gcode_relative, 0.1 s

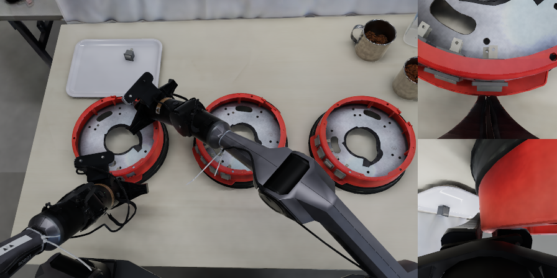R 421 257 67, 45 68 -58, -83 55 0, 13. L 198 277 60, 39 8 -92, 18 -98 -1, 1. Camera 0 1 853, 38 8 -92, 6 -100 -7

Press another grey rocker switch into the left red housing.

T1 G91 G1 X0.0 Y0.0 Z0.0 A0.0 B0.0 C0.0 S0.0
T2 G91 G1 X0.7 Y-1.7 Z12.3 A-0.2 B-1.1 C0.0 S41.2
